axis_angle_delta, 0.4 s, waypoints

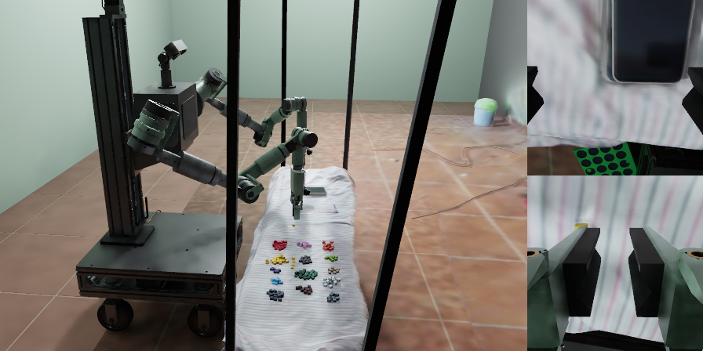R 463 -46 63, -1 0 -100, 22 -98 0, 17. L 467 378 98, 1 0 -100, 9 -100 0, 75. Camera 515 -1774 859, -10 93 -34, 99 11 0

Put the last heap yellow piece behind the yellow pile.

right position: -2.7 2.4 -2.2; rotation: -0.01 0.04 1.00 2.0; gripper: 1.6
left position: 0.0 0.0 0.0; gripper: 7.5
